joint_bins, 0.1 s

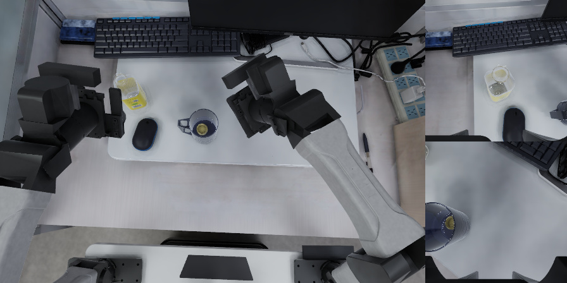R joints 30 113 107 -57 -4 -5, 383 -80 165, 36 28 -89, 58 -82 -2, 45. L joints -7 85 81 -43 0 -1, 376 255 221, 67 -9 -74, -13 -99 1, 74. Camera 200 17 807, 20 0 -98, 1 -100 0

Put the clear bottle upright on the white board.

116 120 113 132 125 125 155 127 128 127 130 127 128 254
